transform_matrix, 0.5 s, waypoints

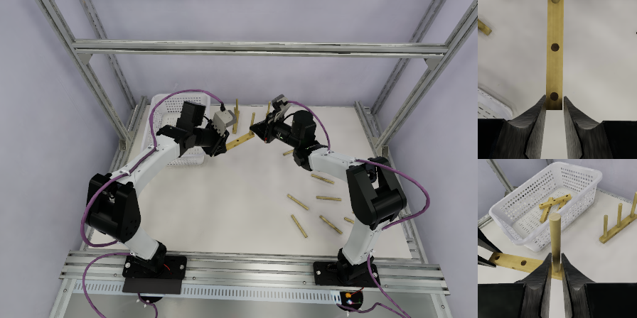R 434 -2 225, 59 81 -7, 77 -58 -27, 8. L 365 101 193, 45 -63 -63, -81 -59 1, 17. Camera -181 15 928, 56 3 -83, 4 -100 -1
right matrix: 0.260 0.768 0.585 0.434 -0.107 -0.579 0.808 -0.002 0.960 -0.273 -0.068 0.225; gripper: 0.008
left matrix: 0.374 -0.811 0.451 0.365 -0.510 -0.586 -0.630 0.101 0.775 0.005 -0.632 0.193; gripper: 0.017

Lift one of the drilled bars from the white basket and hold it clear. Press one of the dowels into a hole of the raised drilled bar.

right matrix: 0.015 0.881 0.473 0.423 0.071 -0.473 0.878 0.004 0.997 0.021 -0.070 0.223; gripper: 0.000
left matrix: 0.367 -0.812 0.454 0.366 -0.507 -0.583 -0.634 0.100 0.780 0.003 -0.626 0.194; gripper: 0.000
